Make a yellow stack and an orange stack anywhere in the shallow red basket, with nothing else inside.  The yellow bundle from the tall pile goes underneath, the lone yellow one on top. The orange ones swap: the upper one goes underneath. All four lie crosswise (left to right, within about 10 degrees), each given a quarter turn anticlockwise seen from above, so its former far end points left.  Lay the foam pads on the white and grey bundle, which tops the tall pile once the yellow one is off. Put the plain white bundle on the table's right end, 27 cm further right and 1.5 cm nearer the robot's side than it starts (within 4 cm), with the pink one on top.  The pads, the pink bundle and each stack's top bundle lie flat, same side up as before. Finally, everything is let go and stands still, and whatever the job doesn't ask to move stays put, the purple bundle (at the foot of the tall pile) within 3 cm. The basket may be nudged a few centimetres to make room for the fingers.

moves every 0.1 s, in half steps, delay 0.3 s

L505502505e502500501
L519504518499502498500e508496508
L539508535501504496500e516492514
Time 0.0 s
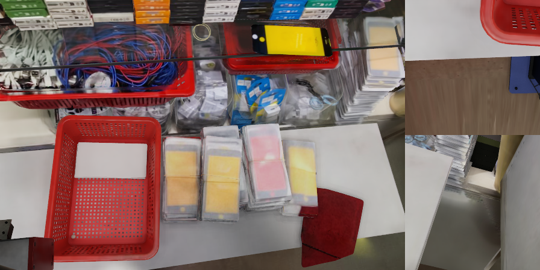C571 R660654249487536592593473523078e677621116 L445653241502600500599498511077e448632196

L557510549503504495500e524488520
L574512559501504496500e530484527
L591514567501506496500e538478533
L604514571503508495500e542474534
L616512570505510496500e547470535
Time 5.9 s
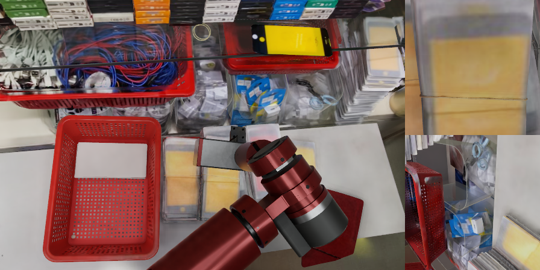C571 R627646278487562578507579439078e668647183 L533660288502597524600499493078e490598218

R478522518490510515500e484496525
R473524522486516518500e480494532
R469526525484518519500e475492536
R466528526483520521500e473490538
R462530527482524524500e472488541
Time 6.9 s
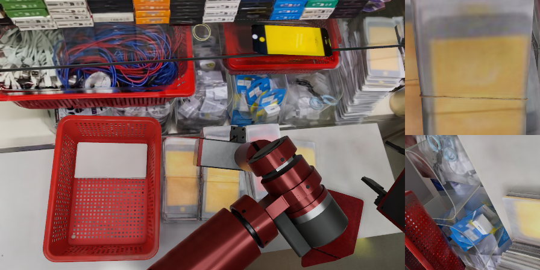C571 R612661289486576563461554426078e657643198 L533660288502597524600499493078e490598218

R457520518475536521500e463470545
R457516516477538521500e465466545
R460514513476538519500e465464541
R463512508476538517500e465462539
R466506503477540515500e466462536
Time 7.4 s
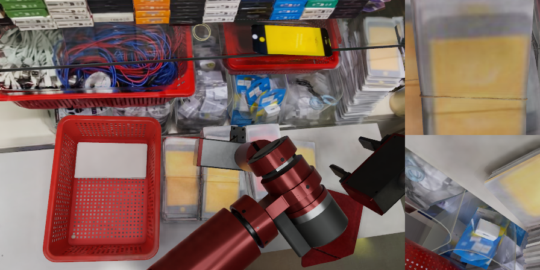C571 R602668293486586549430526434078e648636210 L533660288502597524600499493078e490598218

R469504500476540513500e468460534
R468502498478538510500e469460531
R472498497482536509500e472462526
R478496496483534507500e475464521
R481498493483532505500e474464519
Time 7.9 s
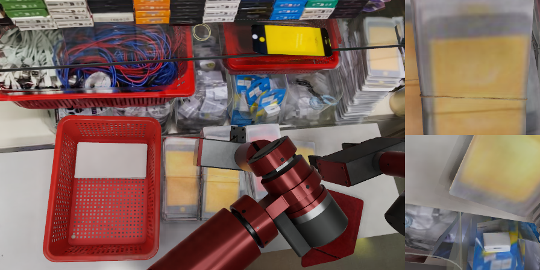C571 R591672294488594531405498468078e638625220 L533660288502597524600499493078e490598218

R483496492485530504500e478468516
R485494492486526504500e481472513
R488494493490522501500e484476511
R490496494492518500500e488480509
R495496497494512502500e493488506
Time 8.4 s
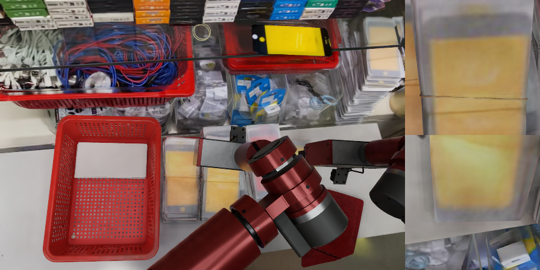C571 R586672292490598518400490501078e632617226 L533660287502597524600499493078e490598218

R498498499498506501500e497494503
Re498498501
hold
hold
hold
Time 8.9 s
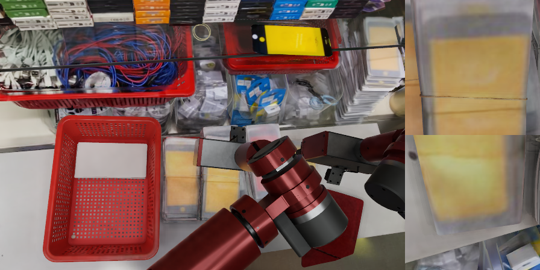C571 R584671291492599513402490514078e630612227 L533660287502597524600499493078e490598218

hold
R499510498499498498500 L498510494501500496500
R496520495499496498500 L497520490500500492500
R495524495499496498500 L492526488500500492500
R496524495499496496500 L492522488500500492500
R496524493499494496500 L492524488497498490500
R494524493 L495524489497498490500
R496524495499496496500 L495524489500498492500
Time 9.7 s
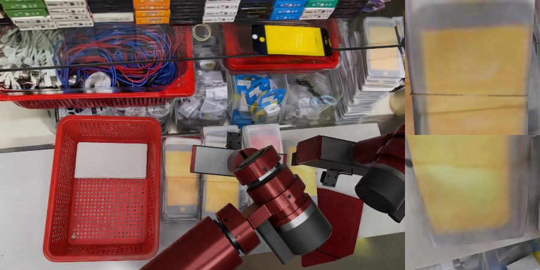C571 R584675290493599513401491512078e629613227 L533663286507597525600495492078e486604217

R496524495499496496500 L492522488500498492500
R495522495501496498500 L495522491498500492500
R497524497 L496520495
R499524498 L499516496
R501524498 L502516499
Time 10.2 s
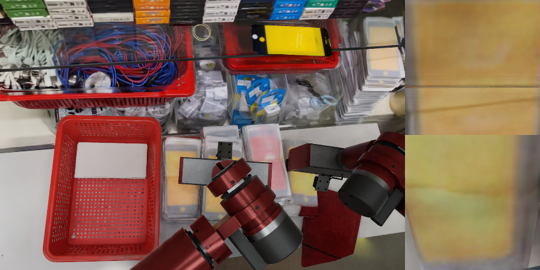C571 R582682289495599512400494508078e626612225 L532670283516596524599485493078e480613213

R499522498 L502512499
R500518500e497490503 L504508499
R500512500 L504506499502500506500
R505510503 L504504499501500510500
R502510499 L504504499501500510500
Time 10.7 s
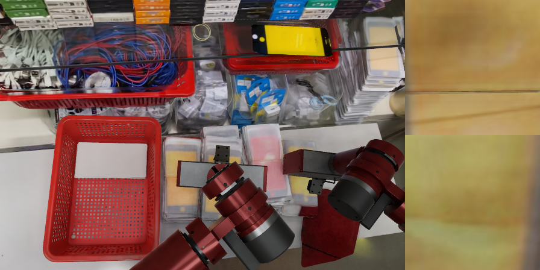C571 R582688288495599512400494507078e624612224 L532673282517596523598484493078e480614213

R500510500 L502504501501500512500
R500508500 L502506499500500515500
L502504499502500516500
R502500499500500500490 L502502501502500508500
R500500500500500500490
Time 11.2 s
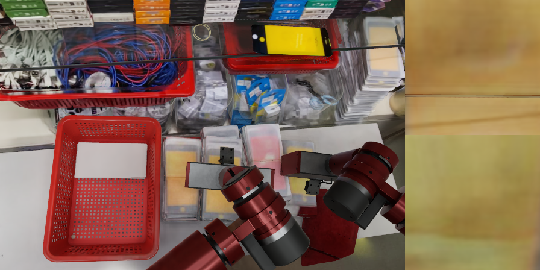C571 R582691288495599513400495507078e623610224 L533675282507597524600494493078e484612213

R500500500500500500495e499492502
R500500500500500500494
R505502503499500498494
R502494501500500500460 L500500500500500500491
R500484500 L500500500500500500491
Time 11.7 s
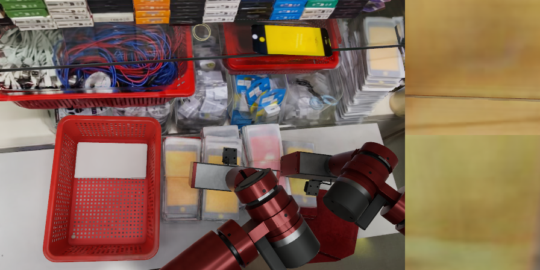C571 R582691288495599512400494507074e624610224 L533676282502597525600499493078e487609214

R502488501 L500500500500500500495
R502486501 L500492500500500500460
R500482500 L500484500500500500460
R501480502 L500482500500500500460
R501480502 L500482500
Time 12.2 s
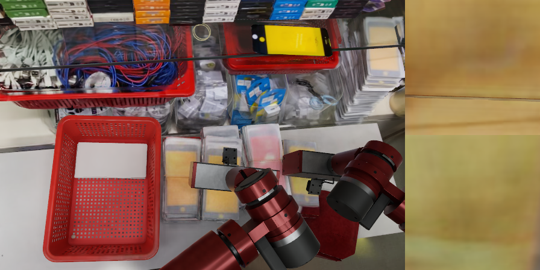C571 R582689288495599512400494506074e625611225 L533676282502597525600499493073e487609214

R501480502 L501480502
R501480502 L499480502
R501488502 L500490500
hold
hold
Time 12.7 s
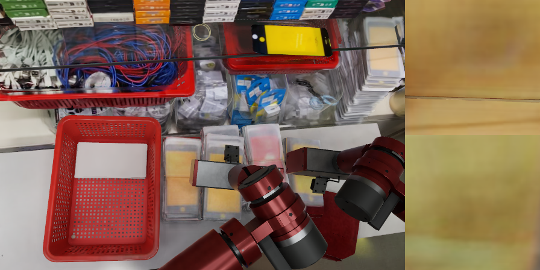C571 R582683288495599512400495506074e627612226 L533671282502597524600499493073e487608214

hold
R500490500 L487498497500490500490
R500480500 L478498494500482500490
R501476502 L477500492500482500490
R501476502 L475498490500482500490
R501476502 L475498490500482500490
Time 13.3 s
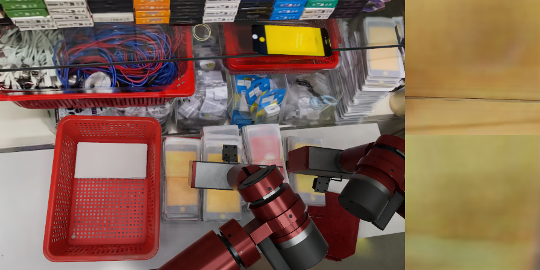C571 R582681288495599512400495507074e628611226 L531669281501597525600499498073e486609214

R500476500 L475500492500482500490
R498476501 L475500492500482500490
R498476501500498500490 L476498490500482500490
R495478495500492500490 L476498490500482500490
R492480492500486500490 L475500492500482500490
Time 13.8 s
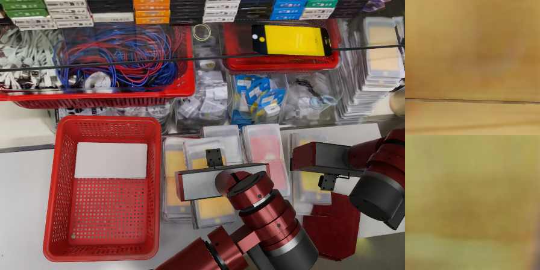C571 R582674288495599512400495507074e629611228 L524669279496597525599500516073e483613212

R488486487500482500490 L475500492500482500490
R485492483500478500490 L475500490500482500490
R485496481500476500490 L475500490500482500490
R483498482502476499490 L476502490500480500490
R483500482502476499490 L477502492500480500490
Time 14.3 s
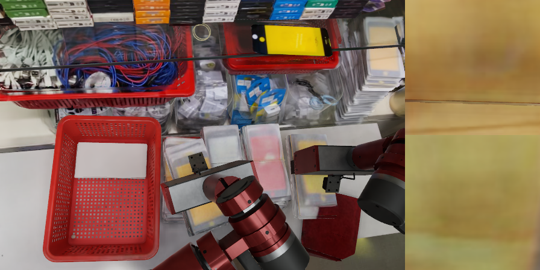C571 R580669286494599512400495495074e629610228 L517668277492597524594500534073e481617211

R485500481499476498490 L475500492499482498490
R485500481499476498490 L475500490499482498490
R483498482502476499490 L475502490500482500490
R485498481500476500490e506502500 L476502490500482500490
R485500481500476500490e505500503 L476500490500482500490
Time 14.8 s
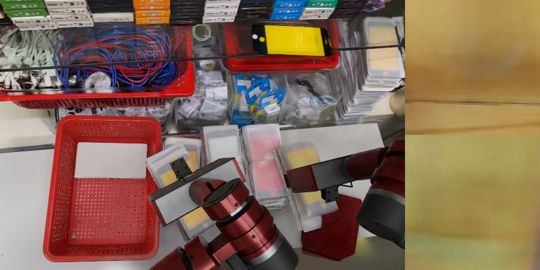C571 R576669281492599511404496471074e628612227 L511668274488597522586499551073e479620209

R488500485502476499490 L475500492500482500490
R485500481500476500490 L475502492500480500490
R485500481500476500490 L475502490500480500490
R485500481502476499490 L476500490500482500490
R485500481501476498490 L476500490500482500490
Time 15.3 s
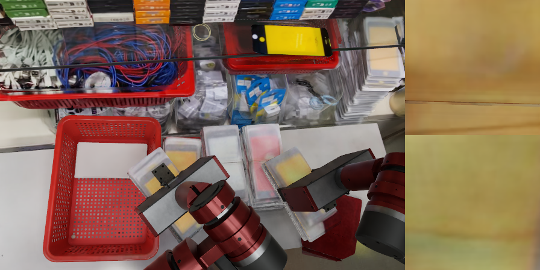C571 R571668276490599509414496450074e628612226 L504668272484597519576499565073e477622207

R482500480499476498490 L475502492500482500490
R482498480500476500490 L475502492500482500490
R485498481500476500490 L475500490500482500490
R485500481500476500490 L476500490500482500490
R483500482502476499490 L476500490500480500490
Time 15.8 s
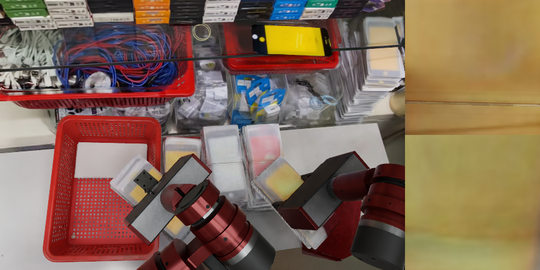C571 R567668271489599507428497431074e627612225 L497668269481597516563499578073e476624206

R483500482502476499490 L475500492499480498490
R484500479500476500490 L475502492499482498490
R484500479500476500490 L475502490500482500490
R483502482500476500490 L476500490500482500490
R483502482500476500490 L476500490500482500490
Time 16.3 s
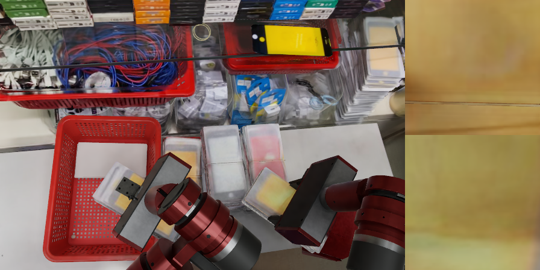C571 R563668266488599505446498416074e625612224 L490668267479597512547499588073e475626204

R485500481502476499490 L475500492500482500490
R485500481502476499490 L475500492498480501490
R485502481499476498490 L475500490500480500490
R485504481499478498490 L477500492500482500490
R483504482502478499490 L476502490500482500490
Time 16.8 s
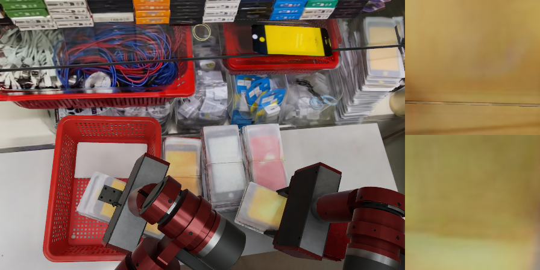C571 R559668261487599503465499406074e624612223 L484668264477597509533499594073e474627203

R485510483502478499490 L475500492500482500490
R488514485500480500490e496494501 L475502490500482500490
R490516486500484500490e499496502 L477506492500482500490
R496520493501488498490 L479514491500484500490
R494522493500490500490 L484518494500488500490
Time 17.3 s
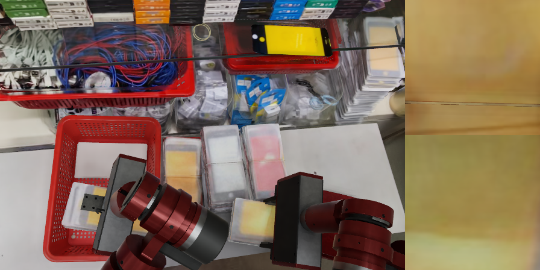C571 R554670255487599501488499401074e621611221 L476668262476597503513500599073e473628202

R494522491500492500490 L488522495500490500490
R495524491499492498490 L491524496500492500490
R494522491500490500490 L493526496
R494522493500492500490 L495526497500498500490
R496524493500492500490 L495528497498496501490
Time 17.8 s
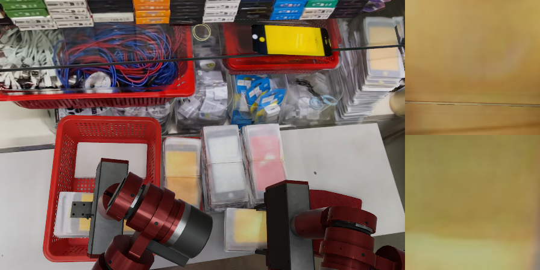C571 R552676253488599500498500400074e620611220 L472673260475597501501499600073e472630200

R496522493500492500490 L495528497
R496522493499494498490 L498524499
R496512495 L499514498
R497512497500496500490e501496504 L499514498
R497518497500494500490e501496504 L500520500
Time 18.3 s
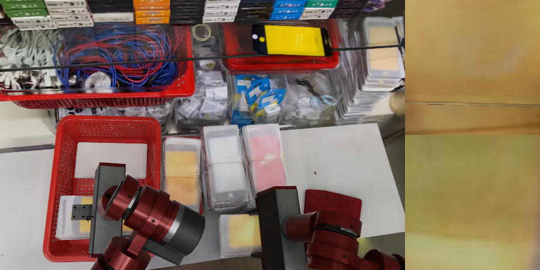C571 R551681252488599499506500400074e618611218 L471679260475597500498500600073e471631199

R502514501 L498516499
R499512498500496500490 L498514499
R497514497 L500516500
R497512497500496500490 L500516500
R499508496 L499510498
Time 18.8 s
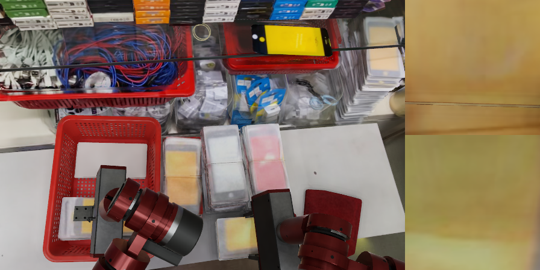C571 R550685251488599499509500400074e616610217 L471684260475597499498500600073e471632198

R499510498 L499510498
R500512500 L500512500
R499508498 L500508500
hold
hold
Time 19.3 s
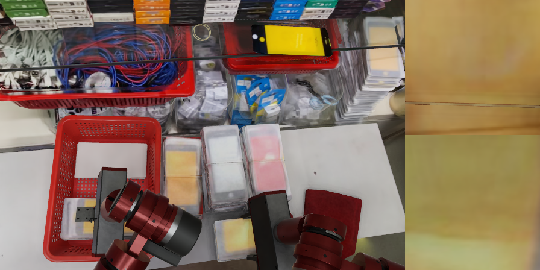C571 R550689251488599498512500401074e615610216 L471688260475597499498500600073e470633197

R500490500500500500514 L500490500502498499514
R500480500500500500505 L500480500500498500506
R501478502 L500478500
R501478502e514492521 L501476502
R501486502e511492516 L501488502
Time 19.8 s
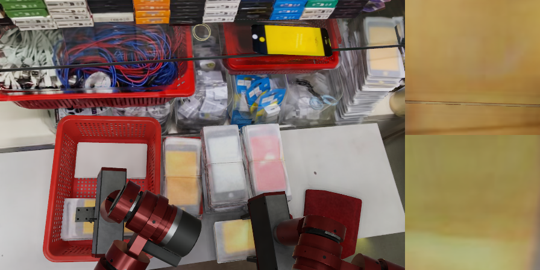C571 R550688250488599498512499401079e615610216 L471687259475597499497500600078e470633197

R504496507
hold
hold
R500490500 L500488500
R500478500 L500478500
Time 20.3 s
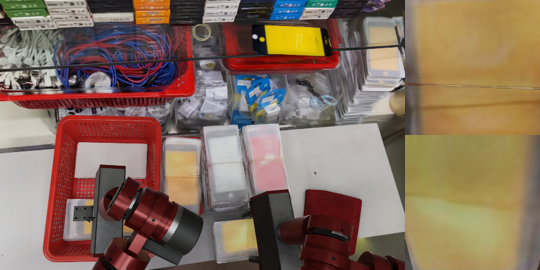C571 R550685250488599498512500401079e617609219 L471683260475597499497500600079e471632198

R499476502 L502476499
R499476502 L500476500
R500474500 L501476502
R501474502 L501476502
R501476502 L501476502
R500476500 L501476502
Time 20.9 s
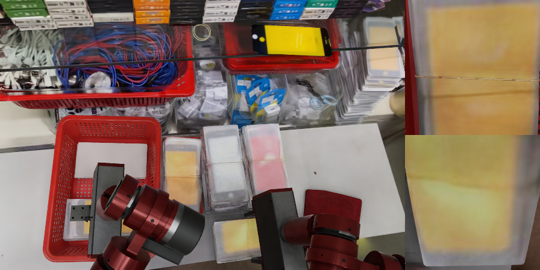C571 R550680250488599498512499401079e618608221 L470679259475597499497500600079e471631199

R500474500 L502474501
R499474502 L502474501
R499486502 L501486502
hold
hold
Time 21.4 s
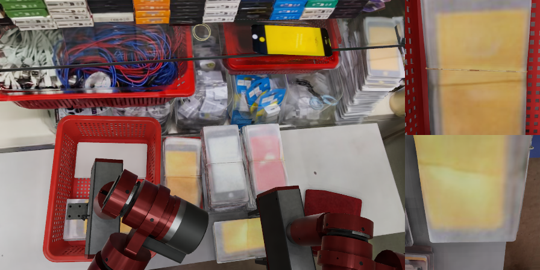C571 R550672250488599498512499401079e619606223 L471671259475597499497500600079e472629201

hold
L501500502502504499500e496502499
L499500511502514499500e488500503
L498500521499524498500e478494510
L496496532499534498500e465488518
L492496539500544500500e456482522
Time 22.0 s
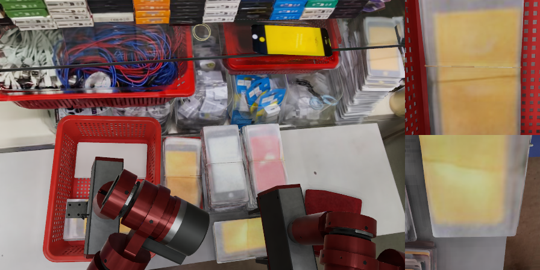C571 R550671250488599498512500401079e619605223 L471670260476597501501499600079e471629202

L489496542498552501500e449478524
L486496539496556499500e441472526
L481496536494558500500e435466526
L475498532492560502500e432460525
L469498525492558502500e431456521
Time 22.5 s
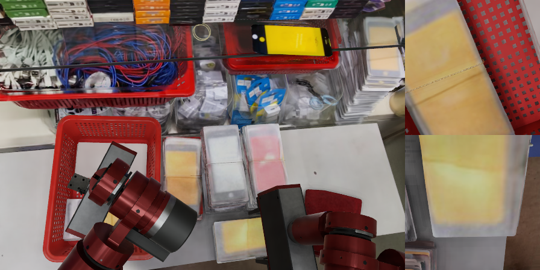C571 R550671250488599498512500401079e619605223 L471670270481598508542501591079e460625206

L463498516490556501500e430452517
L457498510489554499500e429448515
L454498504489548497500e432446510
L449498497489542497500e438446507
L447496496491538496500e440448502
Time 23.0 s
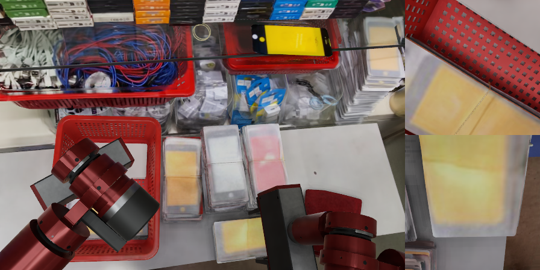C571 R550671250488599498512500401079e619605223 L465670276488599509586506551079e442613212

L448494491493532496500e446450498
L452494490492526494500e453454496
L456494491495522495500e462460496
L465492493497516497500e469468494
L473494493497510497500e478476496
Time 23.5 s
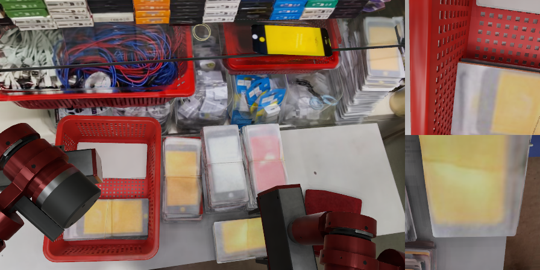C571 R550671250488599498512500401079e619605223 L454670274497600502599503514079e426600213

L484496496e487486497
L492498500e496494499
hold
hold
hold
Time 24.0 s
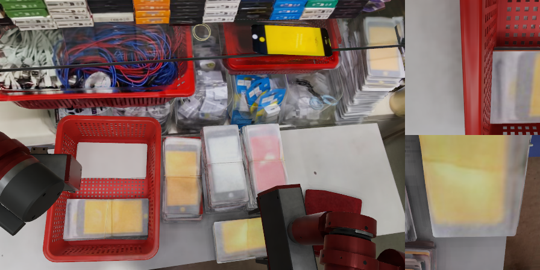C571 R550671250488599498512500401079e619605223 L448668273500600500600500503079e420593212

hold
L500512500500500500483
L500524500500500500483
L499528498500500500481
L501528498500500500484e516546489
L501528498500500500483e520552490
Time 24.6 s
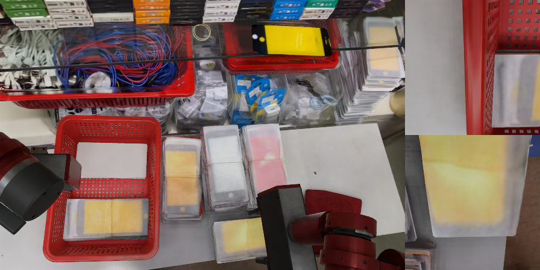C571 R550671250488599498512500401079e619605223 L447670273500600500600500503066e420594212

L507532496499500496486
L501528498498500499481
L499524498498500501484
L502516499500500500482e513526494
L502510499500500500485e512528492
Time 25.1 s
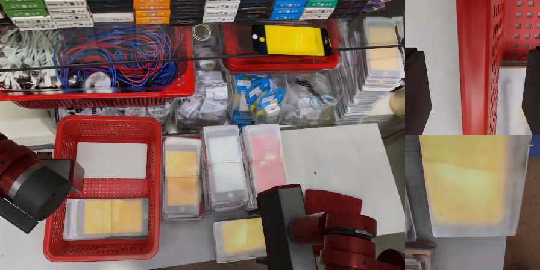C571 R550671250488599498512500401079e619605223 L447677273500600500600500503033e423602210

L502506491499498498495
L493502483
L488504480500496500500
L487504483500494500500
L487502483498494501505
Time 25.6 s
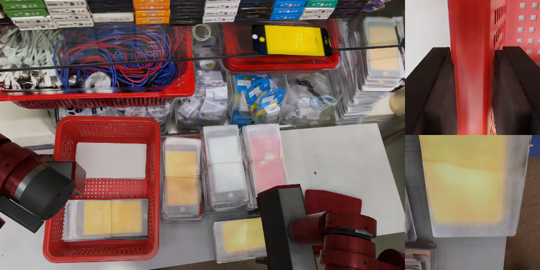C571 R550671250488599498512500401079e619605223 L447680272501600500600499503014e424606209

L487502481
L489502482500496500500e489514482
L489502482e491514484
L495504489500498500514
L496504495499498502511
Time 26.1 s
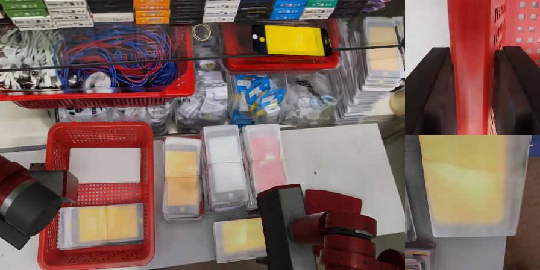C571 R550671250488599498512500401079e619605223 L444680268501600500600499507014e420607205

hold
hold
hold
hold
L500488500500500500516
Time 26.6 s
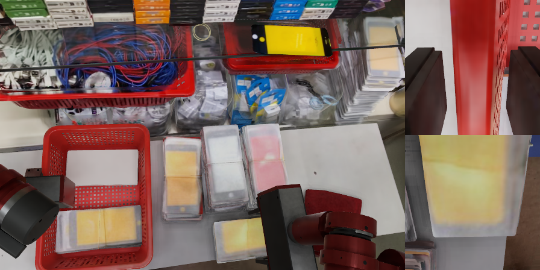C571 R550671250488599498512500401079e619605223 L443680266500600500600500508025e419609203

L500476500500500500516
L499472502502500499522
L499472502502500499519
L498472501500500500522
L500472500500500500518
L501472502
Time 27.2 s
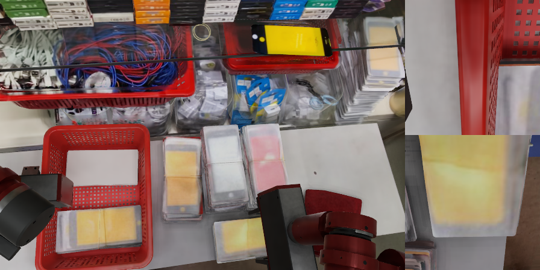C571 R550671250488599498512500401079e619605223 L443676266500600500600500508058e419607203

L499472502
L499484502
hold
hold
hold
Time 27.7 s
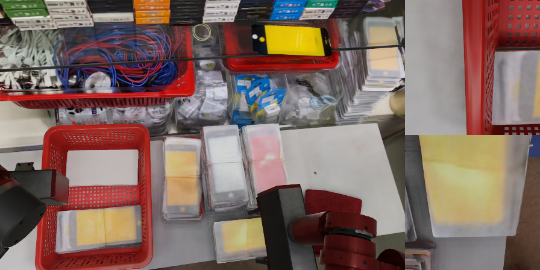C571 R550671250488599498512500401079e619605224 L443669266500600500600500508078e417605204

R501500502502498499500e502500501
R503500510506492500500e503500503
R504498522510482499500e504498505
R506498529512474497500e502494506
R506496536516470498500e504492507
R507494542520464497500e507494511
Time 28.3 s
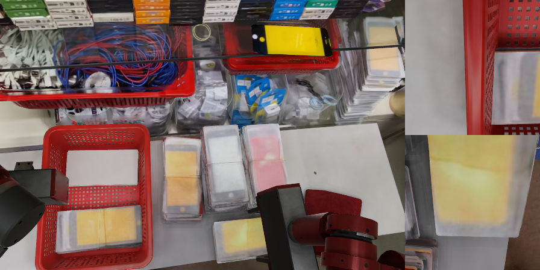C571 R550671252488599501517503402079e620605224 L443668266500600500600500508078e417604204

R511494549523458492500e507490511
R510492553525454491500e505488511
R511490557526452489500e508490512
R512490559525450487500e508488512
R512488559526448482500e508488512
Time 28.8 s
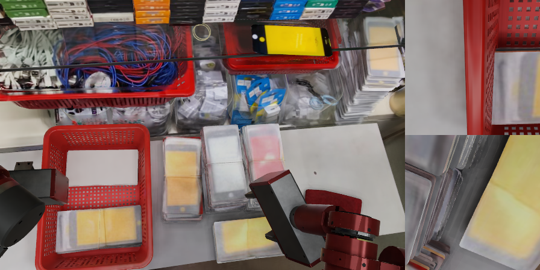C571 R552669263490598515551518416079e621603226 L443668266500600500600500508078e417604204

R513486556526450481500e508488512
R513484555524450481500e509488512
R514486552523452479500e509490512
R513486548521456478500e507488511
R512486542519458478500e505488509
